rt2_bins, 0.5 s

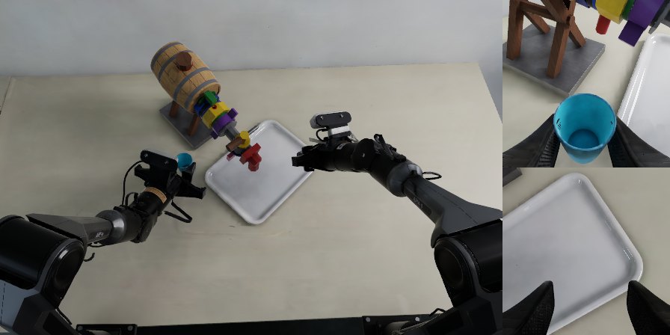R 397 -155 109, 48 33 -82, 25 -94 -23, 58. L 389 147 88, 81 -31 -50, -37 -93 -2, 38. Camera 2 -4 857, 44 -1 -90, -3 -100 0

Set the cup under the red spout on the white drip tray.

0 128 128 128 128 128 128 107 108 76 116 125 126 91 197
